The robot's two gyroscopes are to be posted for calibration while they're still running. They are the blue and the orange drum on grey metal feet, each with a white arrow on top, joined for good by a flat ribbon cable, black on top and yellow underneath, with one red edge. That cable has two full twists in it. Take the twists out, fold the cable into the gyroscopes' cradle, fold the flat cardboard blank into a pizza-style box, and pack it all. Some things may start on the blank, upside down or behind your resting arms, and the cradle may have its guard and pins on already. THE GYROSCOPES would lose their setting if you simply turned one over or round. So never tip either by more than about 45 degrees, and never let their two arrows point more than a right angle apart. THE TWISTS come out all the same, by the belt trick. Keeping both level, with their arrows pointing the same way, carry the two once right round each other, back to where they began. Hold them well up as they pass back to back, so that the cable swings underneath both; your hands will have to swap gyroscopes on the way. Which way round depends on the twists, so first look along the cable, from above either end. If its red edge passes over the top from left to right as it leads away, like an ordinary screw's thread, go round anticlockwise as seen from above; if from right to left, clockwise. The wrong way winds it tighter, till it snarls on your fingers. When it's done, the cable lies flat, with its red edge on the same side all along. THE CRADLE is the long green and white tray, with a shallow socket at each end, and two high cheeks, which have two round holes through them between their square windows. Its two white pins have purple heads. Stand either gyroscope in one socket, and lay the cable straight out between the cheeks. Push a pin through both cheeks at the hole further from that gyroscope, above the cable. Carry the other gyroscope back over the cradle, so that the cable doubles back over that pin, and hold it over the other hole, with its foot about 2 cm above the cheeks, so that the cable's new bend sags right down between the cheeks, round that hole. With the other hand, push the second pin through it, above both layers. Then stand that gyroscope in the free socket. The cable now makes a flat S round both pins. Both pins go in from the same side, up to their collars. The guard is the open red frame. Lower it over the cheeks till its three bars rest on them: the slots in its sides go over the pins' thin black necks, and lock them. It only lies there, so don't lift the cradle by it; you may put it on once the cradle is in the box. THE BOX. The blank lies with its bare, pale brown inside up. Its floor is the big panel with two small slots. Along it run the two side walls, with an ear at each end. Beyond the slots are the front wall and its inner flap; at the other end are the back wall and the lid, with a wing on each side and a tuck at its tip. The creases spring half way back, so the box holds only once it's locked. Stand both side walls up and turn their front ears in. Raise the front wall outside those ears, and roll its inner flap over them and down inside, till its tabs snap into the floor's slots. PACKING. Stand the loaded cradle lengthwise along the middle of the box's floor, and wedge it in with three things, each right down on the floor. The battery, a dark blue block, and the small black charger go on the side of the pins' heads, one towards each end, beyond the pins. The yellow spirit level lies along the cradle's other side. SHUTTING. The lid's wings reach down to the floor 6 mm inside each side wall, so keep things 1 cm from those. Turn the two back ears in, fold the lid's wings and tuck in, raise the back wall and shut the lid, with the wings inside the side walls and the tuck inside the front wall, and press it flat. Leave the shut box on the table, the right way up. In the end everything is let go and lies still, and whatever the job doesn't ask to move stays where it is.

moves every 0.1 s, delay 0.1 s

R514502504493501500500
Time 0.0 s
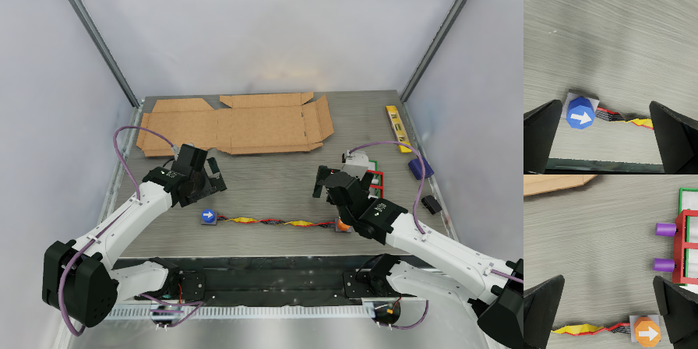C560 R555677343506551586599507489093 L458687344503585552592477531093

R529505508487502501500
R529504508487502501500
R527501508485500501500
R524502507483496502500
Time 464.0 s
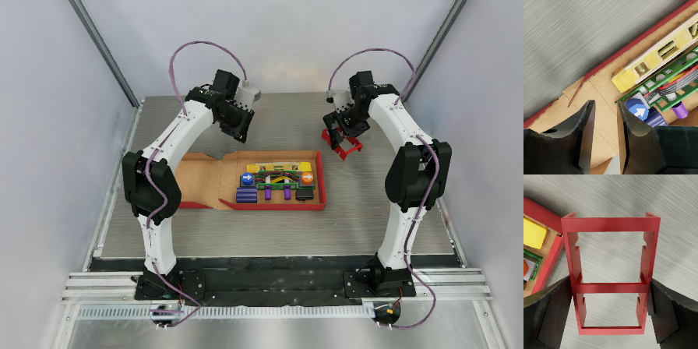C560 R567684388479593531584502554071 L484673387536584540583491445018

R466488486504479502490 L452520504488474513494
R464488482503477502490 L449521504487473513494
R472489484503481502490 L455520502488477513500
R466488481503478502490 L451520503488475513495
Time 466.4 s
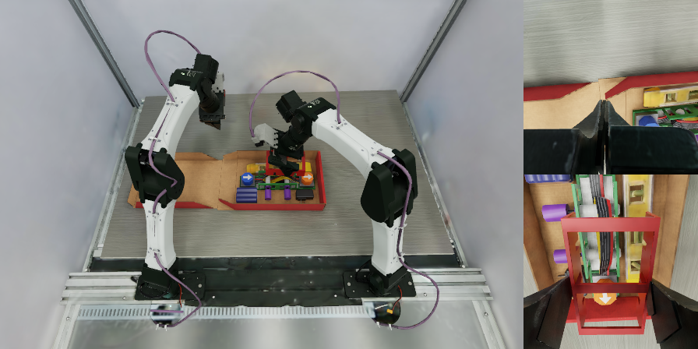C560 R518682364460591504505498600071 L464672399512589543599490493000

R489517494497498501490 L475518488491494511500
R488516493497499501490 L476518488491494511500
R487515493497499501490 L476518488491494511500
R488514494 L476518488491494511500
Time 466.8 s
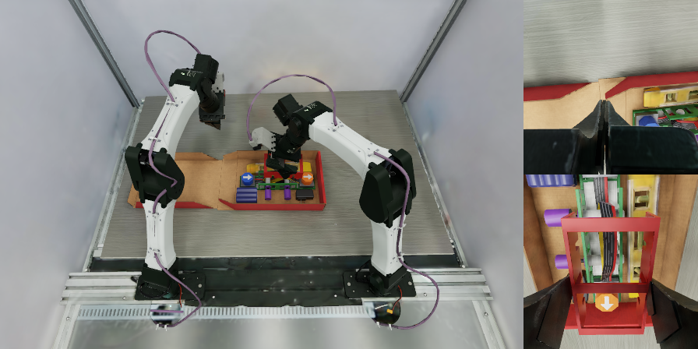C560 R517684364460591503504498600071 L464672399512589543599490493000

R490513495 L475518488491494511500
R491513495497500501490 L476518488491494511500
R493512495497500500490 L478518488491494511500
R494511495497500500490 L480517489491495510500
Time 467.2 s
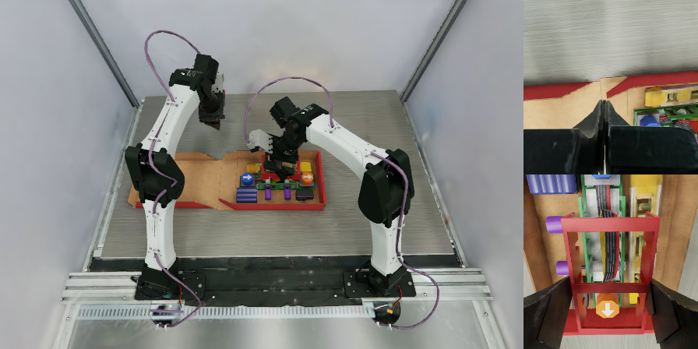C560 R515685363459591503503498600071 L464672399511590543599492493000

R495510495497501500490 L480517489491495510500
R496509496497501500490 L480516490492495509500
R497509496497501500490 L481514491493495509500
R497508496497501500490 L481512491493495509500
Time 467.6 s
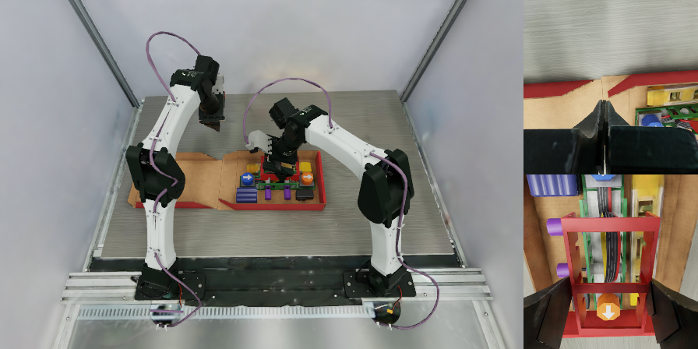C560 R515686363459591503503498600071 L463674398510591541599492493000

R497508496 L481513491493495509500
R497508496 L481512491493495509500
R497508496 L481512492494495509500
R497508496 L481512492494495509500
R497508496 L481512492494495509500
R497506497 L481513492494495509500
